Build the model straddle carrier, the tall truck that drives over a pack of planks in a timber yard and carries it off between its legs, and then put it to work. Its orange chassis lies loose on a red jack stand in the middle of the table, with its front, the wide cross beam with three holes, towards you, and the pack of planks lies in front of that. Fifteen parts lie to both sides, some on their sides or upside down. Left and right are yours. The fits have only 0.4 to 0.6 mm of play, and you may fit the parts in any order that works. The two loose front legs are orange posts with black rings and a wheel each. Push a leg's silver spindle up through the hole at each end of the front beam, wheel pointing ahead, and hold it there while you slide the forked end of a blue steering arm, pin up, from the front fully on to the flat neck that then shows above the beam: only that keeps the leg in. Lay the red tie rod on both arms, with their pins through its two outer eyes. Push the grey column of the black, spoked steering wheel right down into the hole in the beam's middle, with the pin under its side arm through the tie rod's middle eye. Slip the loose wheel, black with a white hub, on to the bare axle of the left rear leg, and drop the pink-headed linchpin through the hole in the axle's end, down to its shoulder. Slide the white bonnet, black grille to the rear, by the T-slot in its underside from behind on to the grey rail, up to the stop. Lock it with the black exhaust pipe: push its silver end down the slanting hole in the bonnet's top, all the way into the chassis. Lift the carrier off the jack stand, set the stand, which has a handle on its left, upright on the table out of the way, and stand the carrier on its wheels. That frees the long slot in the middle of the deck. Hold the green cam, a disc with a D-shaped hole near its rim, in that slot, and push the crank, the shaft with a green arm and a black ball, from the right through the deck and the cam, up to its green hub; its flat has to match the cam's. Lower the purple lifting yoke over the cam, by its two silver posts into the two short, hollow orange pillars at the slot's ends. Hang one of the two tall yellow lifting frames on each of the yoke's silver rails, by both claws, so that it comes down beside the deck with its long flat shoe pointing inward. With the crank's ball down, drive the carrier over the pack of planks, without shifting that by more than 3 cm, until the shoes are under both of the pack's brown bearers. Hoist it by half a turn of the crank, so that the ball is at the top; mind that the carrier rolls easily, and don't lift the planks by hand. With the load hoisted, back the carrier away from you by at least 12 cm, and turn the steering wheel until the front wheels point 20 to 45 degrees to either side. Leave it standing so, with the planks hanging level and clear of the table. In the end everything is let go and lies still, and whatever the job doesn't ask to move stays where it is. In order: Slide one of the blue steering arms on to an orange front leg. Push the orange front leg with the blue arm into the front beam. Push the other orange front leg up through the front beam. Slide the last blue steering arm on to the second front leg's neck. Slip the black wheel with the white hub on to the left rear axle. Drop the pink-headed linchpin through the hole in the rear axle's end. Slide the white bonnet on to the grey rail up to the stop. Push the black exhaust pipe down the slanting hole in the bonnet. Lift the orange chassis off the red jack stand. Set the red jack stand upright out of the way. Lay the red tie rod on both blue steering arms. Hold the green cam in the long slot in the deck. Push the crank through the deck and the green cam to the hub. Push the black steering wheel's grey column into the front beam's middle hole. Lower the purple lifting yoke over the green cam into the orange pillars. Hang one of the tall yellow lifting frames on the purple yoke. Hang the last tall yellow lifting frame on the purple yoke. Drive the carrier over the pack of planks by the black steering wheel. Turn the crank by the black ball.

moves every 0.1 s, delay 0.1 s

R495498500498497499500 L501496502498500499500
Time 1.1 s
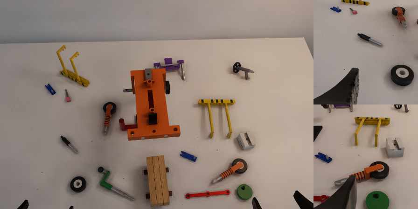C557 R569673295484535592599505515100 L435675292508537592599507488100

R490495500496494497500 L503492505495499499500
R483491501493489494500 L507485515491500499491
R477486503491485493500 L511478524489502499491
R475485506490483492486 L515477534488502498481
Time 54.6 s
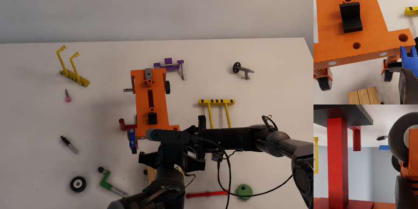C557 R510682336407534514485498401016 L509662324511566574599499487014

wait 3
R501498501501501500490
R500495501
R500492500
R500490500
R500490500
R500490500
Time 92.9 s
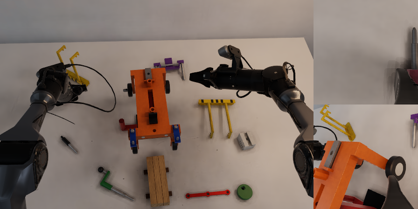C557 R527668381422546542562568539031 L423703386486592537593500536017

L501500499499500500489
L501500499499500500489
L501500499500500500489
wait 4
L500490499
L500480500
L503472498501495496490
L506466497503491492490
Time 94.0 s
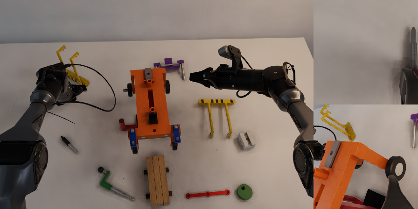C557 R527668381422546542562568539031 L423702385486592536593500536012

L510465495505487487490
L513466494505484483490
L515471492503483481490
L515476490501483480490
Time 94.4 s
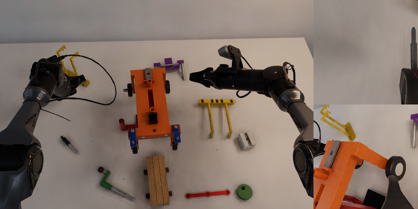C557 R527668381422546542562568539031 L427692384493592539587487547012

L516480489500483480490
L518482489500484479490
L519485491499484479490
L519486492499485479490
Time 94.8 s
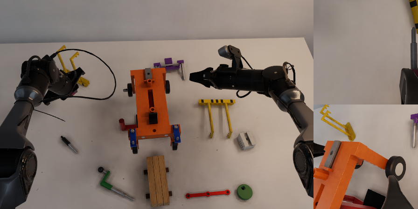C557 R527668381422546542562568539031 L433686381506592539572469562012

L520488493498485478490
L520489493497485478490
L521489494497486478490
L521490494496486478490
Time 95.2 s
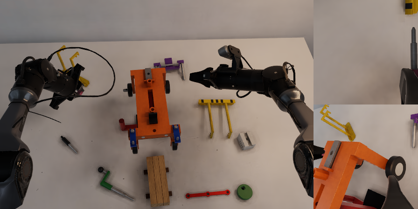C557 R527668381422546542562568539031 L440683379521590539552456573012

L521490496496486478490
L520491497496486478490
L520491498496486479490
L520491499495486479490
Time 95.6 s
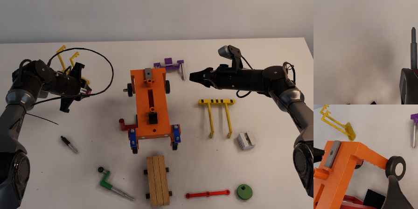C557 R527668381422546542562568539031 L447682378536585539529450582012

L519490502495486479490
L518489504496486479490
L518490504495486479490
L518491505495486478490
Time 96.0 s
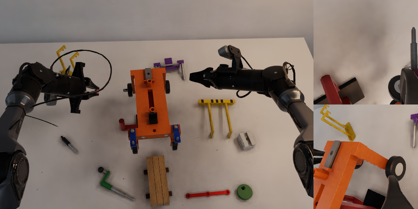C557 R527668381422546542562568539031 L454680377548578540506452588012

L518490506494485478490
L517491507494485479490
L517492508493486479490
L518493508492486479490
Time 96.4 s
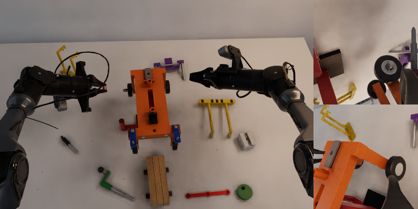C557 R527668381422546542562568539031 L460677378559568543482459590012

L519494508492487479490
L519496507491487479490
L520497506491488480490
L520497506491489481490
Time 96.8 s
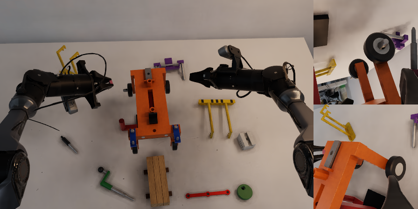C557 R527668381422546542562568539031 L465674381567557547462472588012

L514499505493492487490
L512499504494494489490
L511500504495494490490
L509501503495495492490
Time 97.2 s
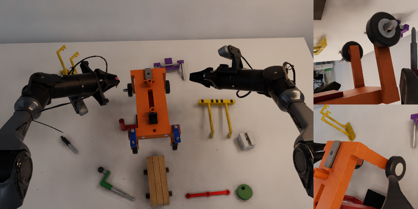C557 R527668381422546542562568539031 L469672382571550550451484586012

L509502502495496492490
L509502502495496492490
L507502502496496493490
L508502502496496493490
